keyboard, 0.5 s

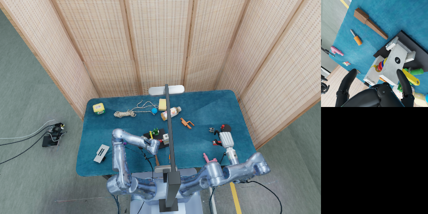R 370 1212 523, -73 60 32, -5 -52 85, 28, tips -31 99 111, -51 120 134, -52 87 95, -55 85 65, -70 83 53. L -93 1274 485, 66 74 12, -63 46 63, 73, tips 27 88 131, 44 145 141, 38 76 82, 48 74 63, 62 70 51. Camera 1406, -1 84 54, 100 1 0

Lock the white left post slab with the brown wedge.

R> z5 L> d2 f56 w8 k4 q9 l3 z7
